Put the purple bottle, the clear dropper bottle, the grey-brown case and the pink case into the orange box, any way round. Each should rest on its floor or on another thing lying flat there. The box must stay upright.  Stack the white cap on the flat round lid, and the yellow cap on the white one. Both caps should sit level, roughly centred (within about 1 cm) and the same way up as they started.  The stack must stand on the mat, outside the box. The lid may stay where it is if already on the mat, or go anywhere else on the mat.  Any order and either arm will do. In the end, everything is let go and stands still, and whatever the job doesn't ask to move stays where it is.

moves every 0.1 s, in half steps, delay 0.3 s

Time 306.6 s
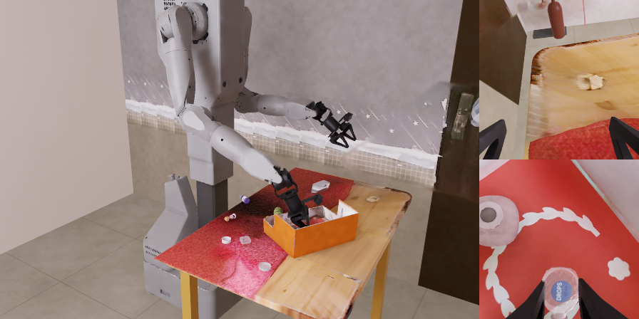C520 R560714629547588490481499402028e456624698 L627668755569561460442514420089e500638837 E500566

R505512496
R505506496
R506502498
R504500495
R505496496
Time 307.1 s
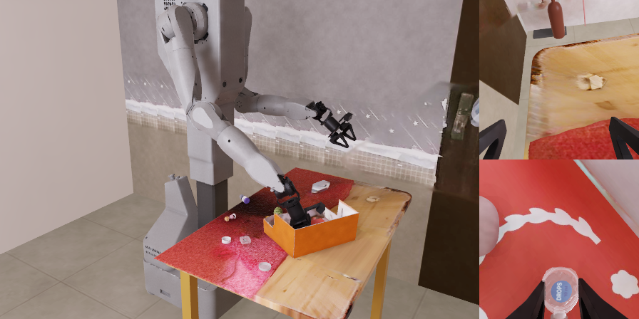C520 R562721627547588490481499402028e465620696 L627668755569561460442514420089e500638837 E500566

R503496498
R502494499
R502494499
hold
hold
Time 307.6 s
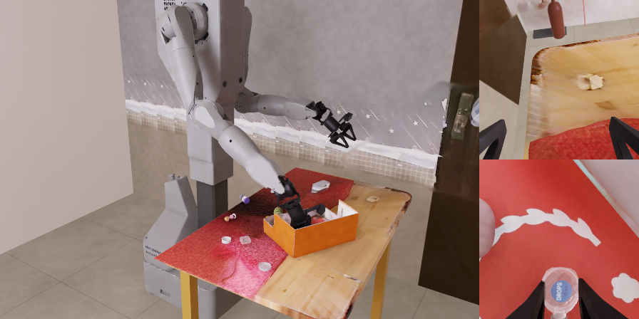C520 R563722627547588490481499402028e467619696 L627668755569561460442514420089e500638837 E500566

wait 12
R500498500500500500518
R500498500502500499518
R503496500502500499512
R503494500
R503492500
R503494500
R501496502
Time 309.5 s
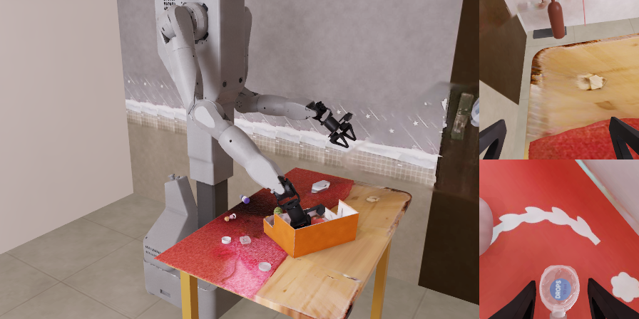C520 R562722627547588490481499402045e467619696 L627668755569561460442514420089e500638837 E500566

R501490504
R501482504
R495468514500496500500
R485460519501492502500
R466452531501482504512
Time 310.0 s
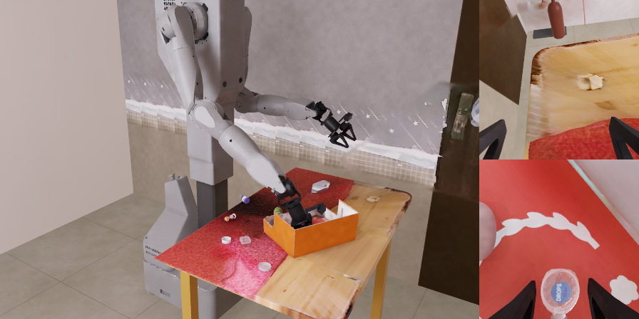C520 R564720627547587490481499402045e466620696 L627668755569561460442514420089e500638837 E500566

R457448543500472507512
R445452560499460508507
R438456567499450508500
R429472572497444510500
R427482566494444509500
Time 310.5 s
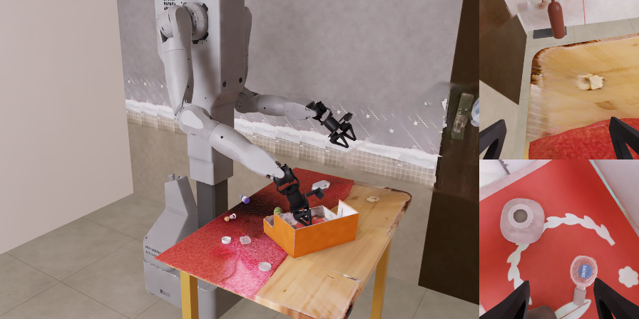C520 R561708636547588499498500400056e451624695 L627668755569561461442514420089e500638837 E500566

R431490565494442509500
R434494565496442508500
R442492562495442506500
R443492561493442508500
R446494564493440508500
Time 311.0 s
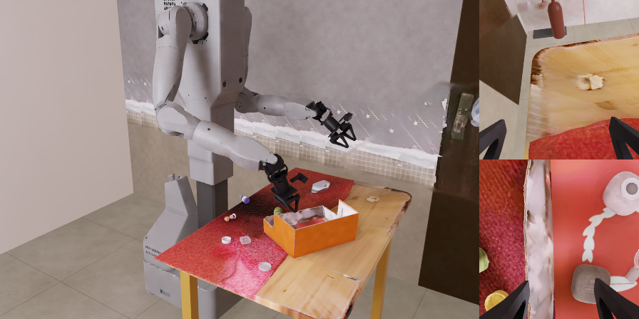C520 R546703656535592517547499411056e431622687 L627668755569561461442514420089e500638837 E500566

R448494560492440506500
R452488556491442504500
R452488556492442503500
R450490563492440503500
R447492566491440502500
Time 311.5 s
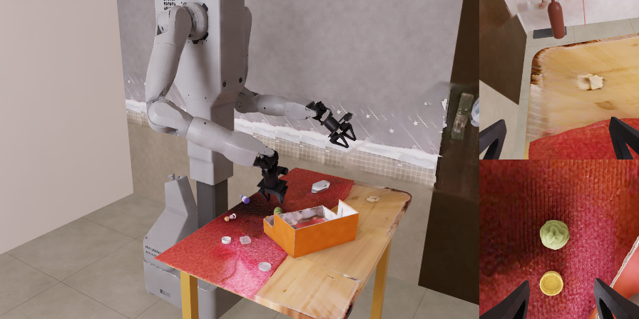C520 R532704675517595526585499448056e421617680 L627668755569561461442514420089e500638837 E500566

R445492572490442500500
R441492575490442500500
R438496577493446500500
R439498579494450499500
R446502568494460499500
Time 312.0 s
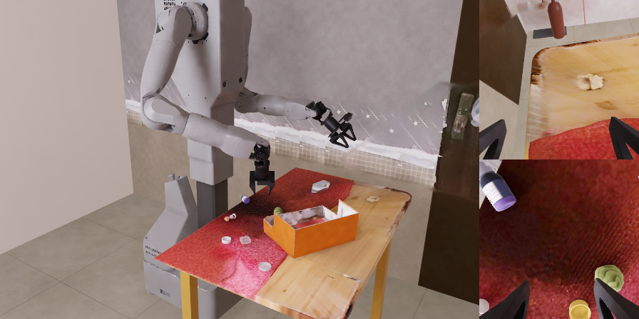C520 R518704693502597522600498499056e416613676 L627668755569561461442514420089e500638837 E500566

R449506562496470501500
R462514546498482501500
R471518532500490500500
R485520517
R491520512
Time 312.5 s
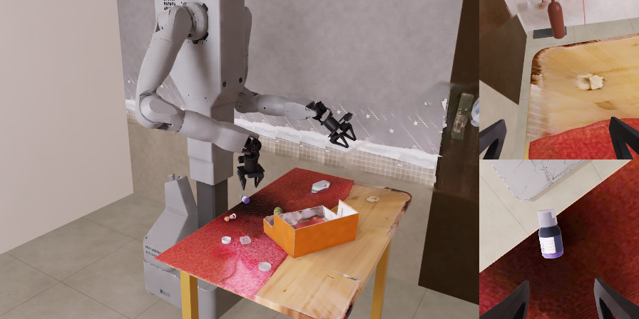C520 R506705710496599516594498535056e411612676 L627668755569561461442514420089e500638837 E500566

R494516505
R496512508
R496506508
R496502505
R496498505
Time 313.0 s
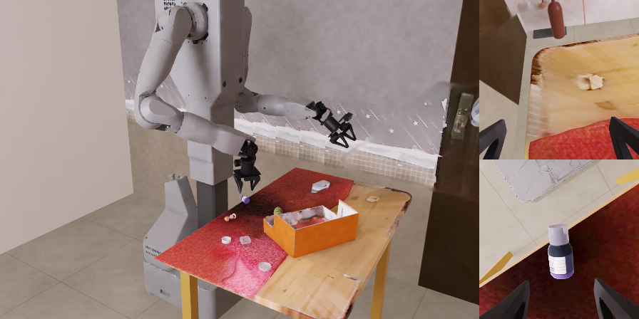C520 R503710712495599515593499537056e409613677 L627668755569561461442514420089e500638837 E500566

R498498504
R498498504
R498498504
R498498504
R498498504
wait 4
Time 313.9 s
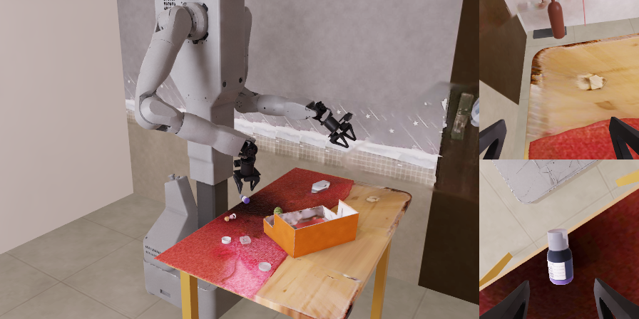C520 R503711713495599516593499537056e410613678 L627668755569561461442514420089e500638837 E500566

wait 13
R499508498
R499520496
R498528497
R498526501
R498522504
R500512503
R501510502
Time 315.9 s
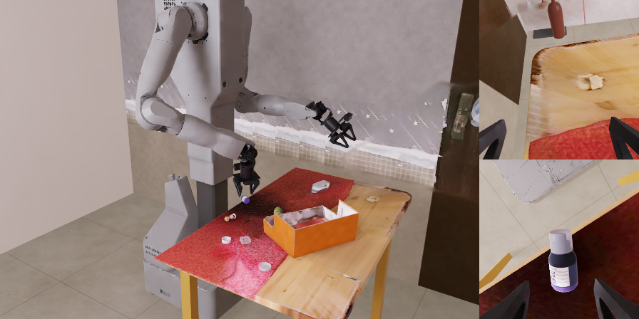C520 R502715712495599515593499538056e410614679 L627668755569561461442514420089e500638837 E500566

R501510502
R500510503
R498508504
R500508503
R501510502
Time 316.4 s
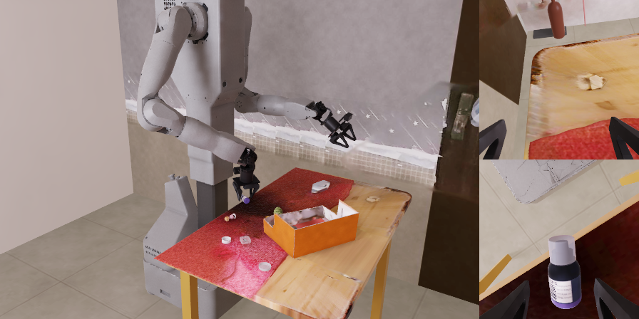C520 R502719713495599515593499538056e411616680 L627668755569561461442514420089e500638837 E500566

R501504502
hold
hold
hold
hold
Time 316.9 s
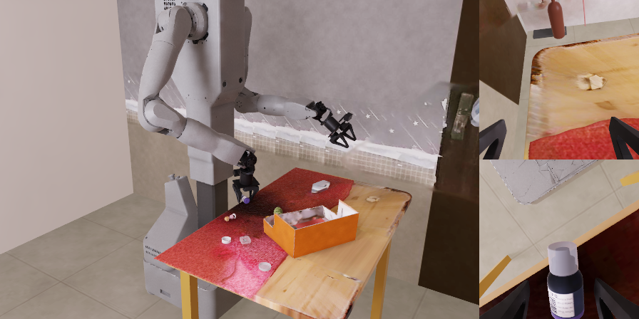C520 R502722713495599515593499537056e412617681 L627668755569561461442514420089e500638837 E500566

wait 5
R500498500500498500495
R500498500498500501495
R501496502500500500492
R503494500500500500492
R502496499500500500492
R502496499500500500492
R502496499500500500492
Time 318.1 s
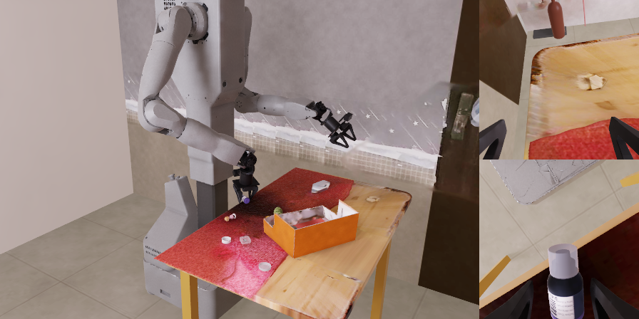C520 R502722713495599516592499538047e412617681 L627668755569561461442514420089e500638837 E500566

R502496499500500500492
R502496499500500500492
R503494500500500500492
R502494499500500500492
R502496499500500500492
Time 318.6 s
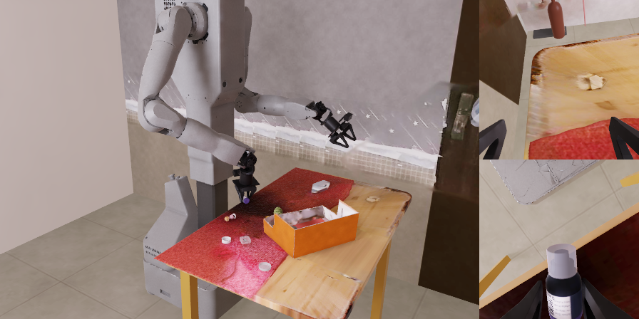C520 R502722714495599516592499538032e412617681 L627668755569561461442514420089e500638837 E500566

R502496499500500500495
R502496499500500500495
R502480499500500500506
R503464498
R513434488500508500500
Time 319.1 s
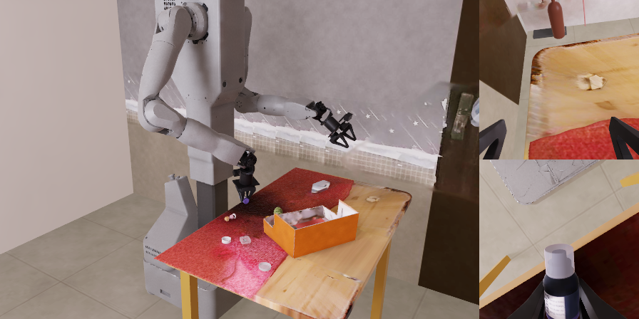C520 R502722714495599516592499538027e412616681 L627668755569561461442514420089e500638837 E500566

R521414471498514501500
R548408441497522500500
R568414421497528500500
R589440402498534497500
R598462395498536497500
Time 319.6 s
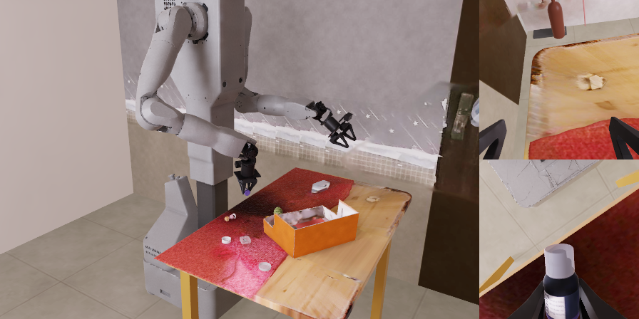C520 R504710713494598517594500533027e411614678 L627668755569561461442514420089e500638837 E500566

R599484392498540501500
R605488400500542500500
R609492402499542498500
R606492399499542498500
R603498401500540500500
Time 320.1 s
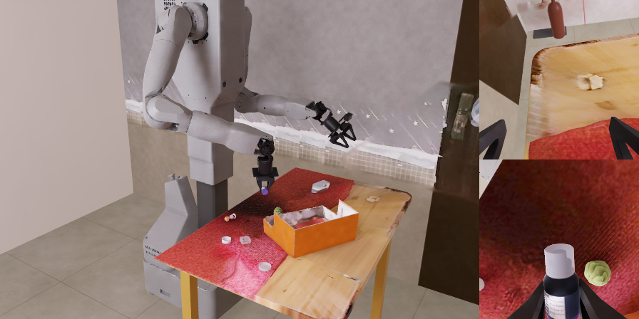C520 R525700687500599517600500502027e422613675 L627668755569561461442514420089e500638837 E500566

R601504405500536500500
R593516421500530497500
R580526434500526497500
R559538452502520499500
R546546468503516500500
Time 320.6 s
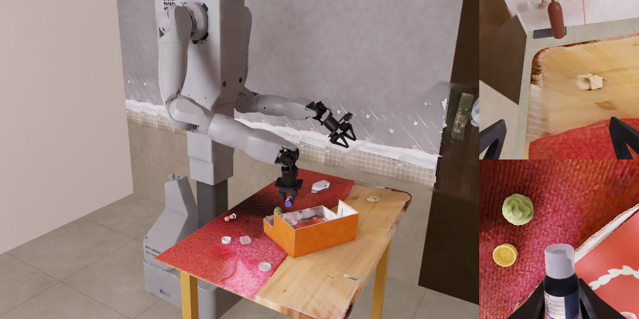C520 R548703662505599515595500469027e444614678 L627668755569561461442514420089e500638837 E500566

R531544484501510502500
R522538493500508500500
R517526499
R510522500
R504514499
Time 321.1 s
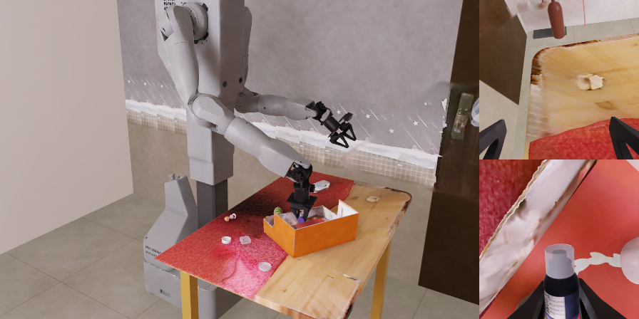C520 R558715652508599515589500455027e465613685 L627668755569561461442514420089e500638837 E500566

R503508498
R506502498
R506500498
R507496500
R506494501
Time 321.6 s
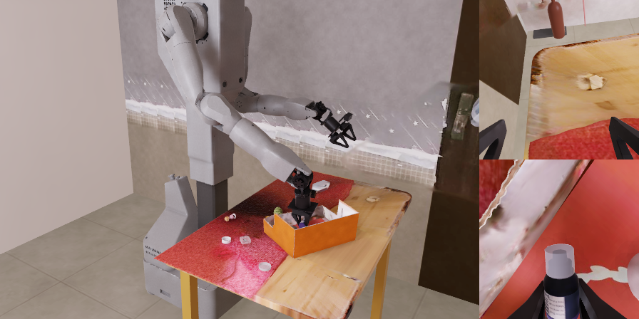C520 R559721652508599515589500454027e471613688 L627668755569561461442514420089e500638837 E500566

R503494498
R505492496
R505492496
R503492498
R503492498
R502494496
R503494498
R503494498
R503494498
R504494499
R504492499
R504492499
R503494498
R500494497
R503494498
R502494496
R502494499
R503494498
R500494497
R502494499
R500496497
R500496497
R500494497
R502494499
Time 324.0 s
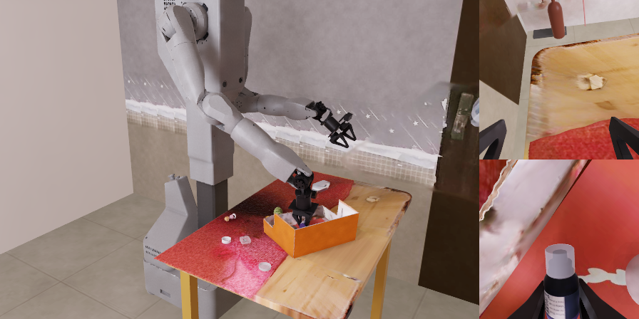C520 R560721652508599515589500454027e473612689 L627668755569561461442514420089e500638837 E500566

R500494497
R500494497500500500517
R502496499500500500517
R502496499500500500511
R502494499
R502494499
R500496497
R499496498
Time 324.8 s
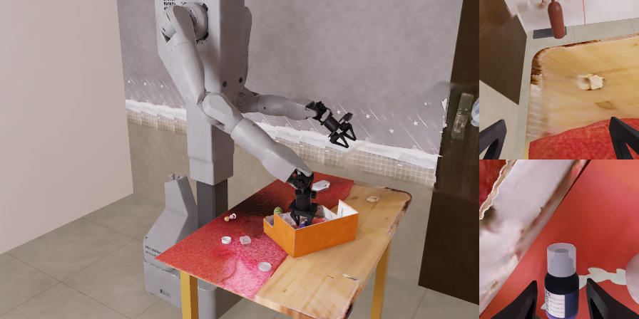C520 R560721652508599515589500454042e472612689 L627668755569561461442514420089e500638837 E500566

R502486499
R502478499
R494460499502506499520
R482450493503512500520
R459444486503522500512
R445442481503530500500
R425450481506538498500
R410462481508544497500
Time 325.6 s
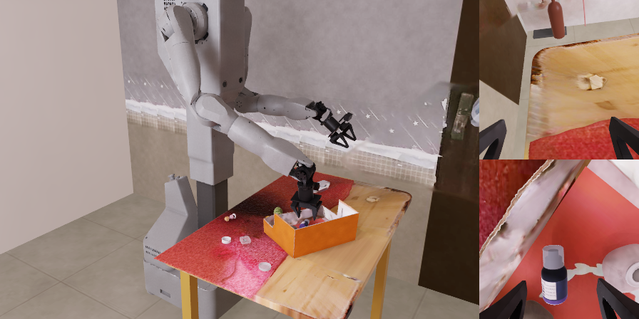C520 R562711653511598515587498450061e464613685 L627668755569561461442514420089e500638837 E500566

R400480481506548498500
R398496485506548498500
R406504489506548495500
R412506494506546495500
R418508497505546496500
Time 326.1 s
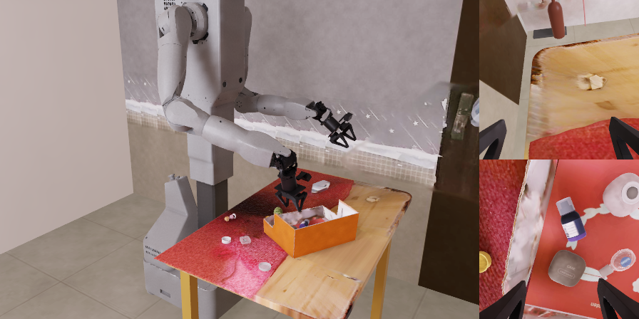C520 R545699646521597514562498422062e438617680 L627668755569561461442514420089e500638837 E500566

R418510497505546496500
R420510498505546494500
R423510501505546494500
R420510501504548495500
R421512505505548494500
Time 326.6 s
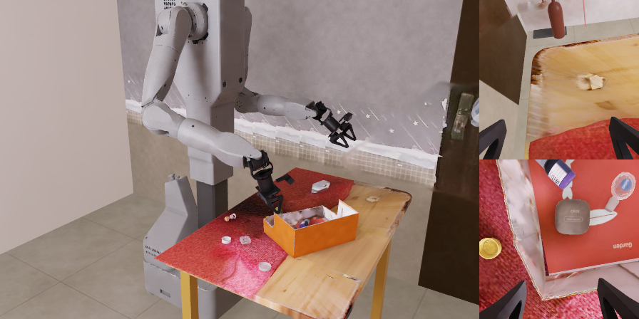C520 R528699642532595506525498403062e417622688 L627668755569561461442514420089e500638837 E500566

R416514509504550492500e454534611
R411514505503554490500e463534623
R408516507503556490500e472532632
R406518511503556490500
R406520509504552492500
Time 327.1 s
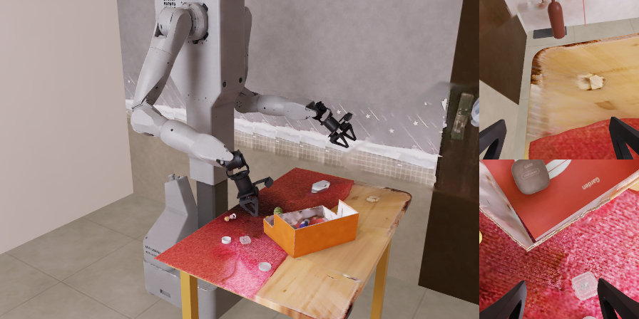C520 R509698635539592490483497402062e404628706 L627668755569561461442514420089e500638837 E500566

R410520503501548492500
R424526500501538494500
R439528499501530494500
R465530497501518494500
R476532491500512497500
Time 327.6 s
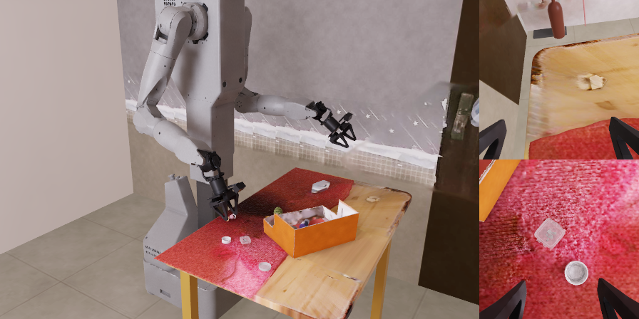C520 R486701631536588470441497420062e402634732 L627668755569561461442514420089e500638837 E500566

R490530493
R501522492
R508510491
R508506494
R504502495
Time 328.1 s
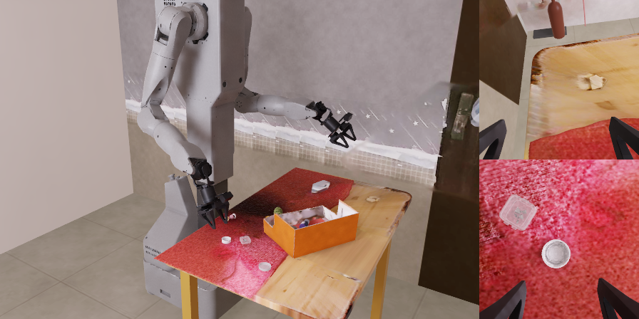C520 R477709630534588467431499427062e405636739 L627668755569561461442514420089e500638837 E500566

hold
hold
R502496499
R503496500
R500496500
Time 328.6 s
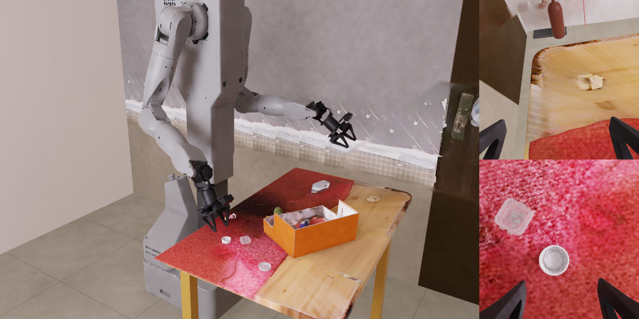C520 R478711628534588466431499428062e407636738 L627668755569561461442514420089e500638837 E500566

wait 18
R503496500
R507504500
R512512499
R518522494
R521524494
R515514493
R511512494
R508514494
R508514494
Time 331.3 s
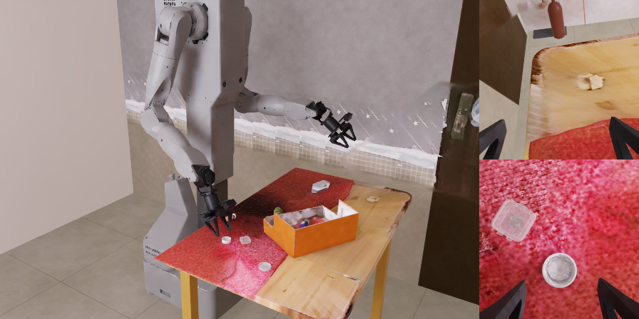C520 R481716628535588466431500428062e410637737 L627668755569561461442514420089e500638837 E500566

R506506495
R506504495
R506506495
R505508496
R505506496
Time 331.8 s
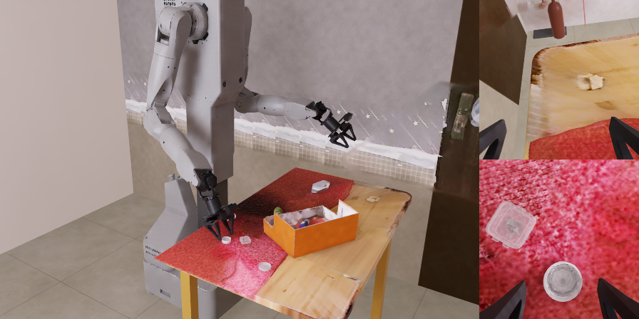C520 R483719627535588466431500428062e412637735 L627668755569561461442514420089e500638837 E500566

R505504496
R505500496
R503496498
R502496496
R502496499
